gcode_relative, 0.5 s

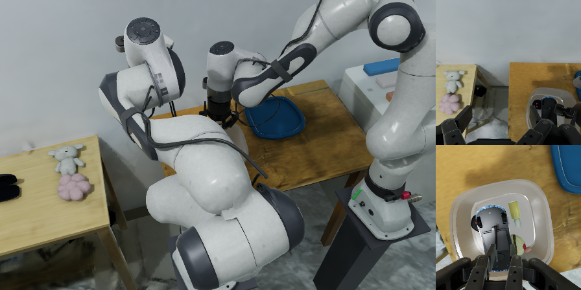R 349 142 161, 0 1 -100, -30 -95 -1, 26. L 354 361 413, 50 0 -87, 2 -100 1, 87. Camera -513 416 1164, 61 -19 -77, -30 -95 0

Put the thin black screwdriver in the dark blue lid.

T1 G91 G1 X0.2 Y10.7 Z-5.0 A0.5 B0.4 C-0.1 S26.4
T2 G91 G1 X0.0 Y0.0 Z0.0 A0.0 B0.0 C0.0 S87.8
